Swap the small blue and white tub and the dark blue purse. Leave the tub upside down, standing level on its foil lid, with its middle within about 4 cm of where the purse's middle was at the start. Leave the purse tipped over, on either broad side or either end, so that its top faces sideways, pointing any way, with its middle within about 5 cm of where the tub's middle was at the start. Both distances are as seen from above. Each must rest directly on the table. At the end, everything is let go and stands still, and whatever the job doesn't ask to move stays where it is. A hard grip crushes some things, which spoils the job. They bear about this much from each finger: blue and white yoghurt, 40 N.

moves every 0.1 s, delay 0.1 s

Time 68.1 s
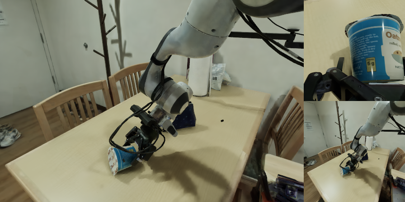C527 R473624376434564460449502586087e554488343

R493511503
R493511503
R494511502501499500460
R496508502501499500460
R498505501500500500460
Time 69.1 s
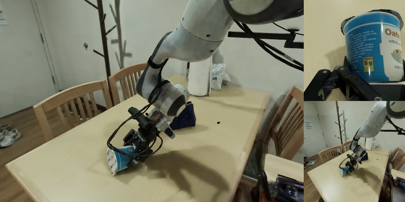C527 R470626377434564460448500585072e552490344

R502501500
R502501500
R502501500
R502501500
R502501500
R502501500
R502501500
R502501500
R502501500
R502501500
R502501500
R499487503
R496473506500501499490
R488465514500504499490
R481458519499506499490
R474462524499508499490
R470469528499509499490
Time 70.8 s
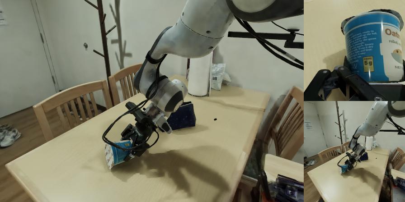C527 R466621382433565464451499587072e552489342

R477478521499507499490
R479489520498506499490
R479498520498506499490
R484501516498505499490
R486507513498504499490
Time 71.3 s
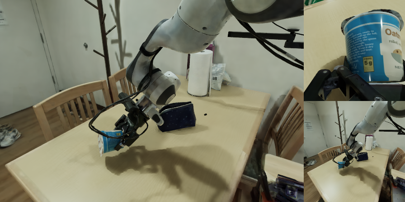C527 R458617390431566470458499591072e551490342

R488510510498504500490
R490507507498503501490
R492507505498503501490
R493506503498502501490
R493504503
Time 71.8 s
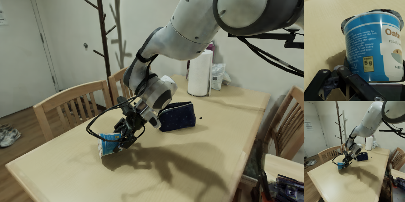C527 R457622392432567471461500592072e548494344

R493502502
R493501502
R493500502499501503490
R493501502499501503490
R494501502
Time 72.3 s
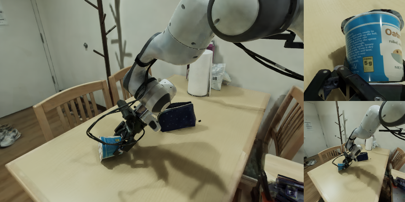C527 R456626392432567471461501592072e547497345

R494501501
R495500501
R496500501
R496500501
R496500501
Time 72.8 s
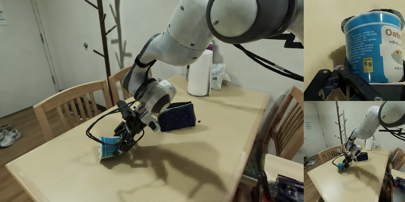C527 R456627393432567471462501592071e546497345

R496500501
R497501501
R497501501
R497501501
R497501501500500502516
R497501501500500502516
R498501500500500501516
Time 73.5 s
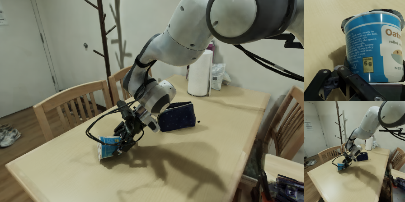C527 R455627393431566471462501592074e546498346

R498499501500500501511
R498496502
R498493502
R499494502
R500495500
